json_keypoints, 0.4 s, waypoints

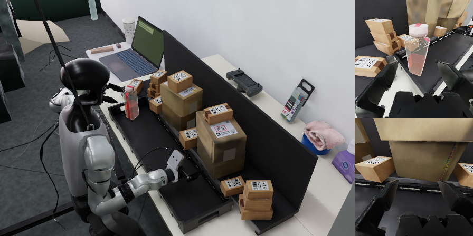R 321 -149 75, 98 14 -13, 13 -99 -2, 82. L 211 341 113, 74 -61 -28, -63 -78 1, 82. Camera -117 -874 994, 35 69 -64, 89 -46 -1
{"right": {"points": [202.8, -164.7, 90.3, 313.8, -98.1, 75.7, 327.5, -199.0, 74.0]}, "left": {"points": [121.2, 414.4, 145.8, 178.5, 301.9, 113.3, 242.6, 381.0, 111.8]}}

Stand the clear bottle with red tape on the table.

{"left": {"points": [181.6, 387.1, 127.8, 223.9, 268.1, 95.4, 297.7, 338.3, 94.2]}}
